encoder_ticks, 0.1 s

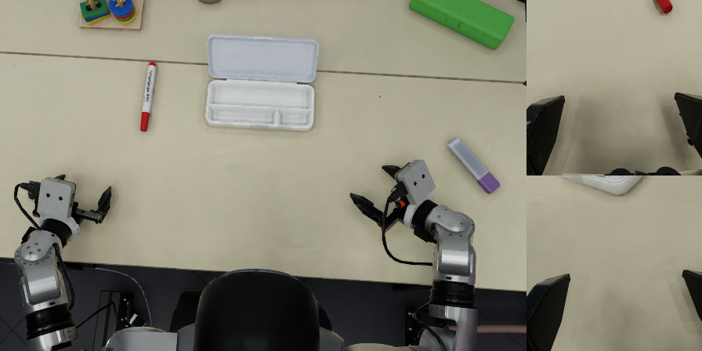R joints -13 -42 -5 3 27 34 56, 303 -174 38, 54 70 -47, 69 -69 -23, 82. L joints 9 42 28 -4 -24 30 -38, 260 329 29, 84 -12 -53, -16 -99 -4, 82. Camera 66 -3 933, 25 2 -97, 8 -100 0
1903,1565,1995,2083,2360,2433,2681,82,2149,2529,2365,2003,1772,2386,1621,82

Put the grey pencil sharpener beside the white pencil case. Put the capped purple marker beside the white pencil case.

1906,1554,1980,2083,2364,2444,2675,82,2154,2525,2383,1970,1757,2433,1648,82
